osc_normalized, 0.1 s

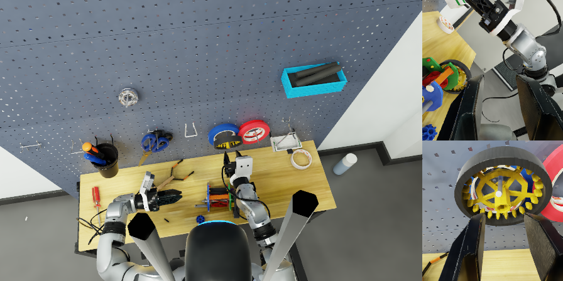R 392 -74 216, 97 18 -18, 16 -97 -16, 34. L 259 101 219, 15 -99 -2, -60 -11 79, 29. Camera 6 17 1128, 43 -3 -90, -4 -100 1

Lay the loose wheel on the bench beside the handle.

[0.000, 0.000, 0.000, 0.000, 0.000, 0.000, 0.21, 0.002, 0.001, 0.006, -0.006, 0.005, 0.004, 0.28]
